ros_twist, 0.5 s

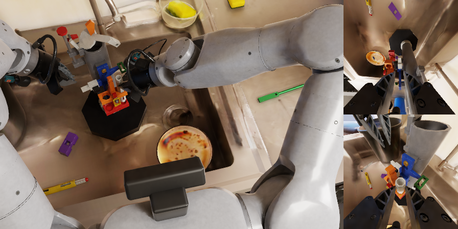R 445 48 286, 36 64 -68, 87 -48 1, 18. L 464 165 325, 12 -47 -87, 97 25 0, 18. Camera -71 19 1115, 43 -9 -90, -21 -98 0

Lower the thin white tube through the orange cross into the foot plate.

right_twist: {linear: {x: -0.001, y: 0.001, z: -0.019}, angular: {x: 0.00, y: 0.00, z: 0.00}}
right_gripper: {position: 0.000}
left_twist: {linear: {x: 0.000, y: 0.000, z: 0.000}, angular: {x: 0.00, y: 0.00, z: 0.00}}
left_gripper: {position: 0.018}
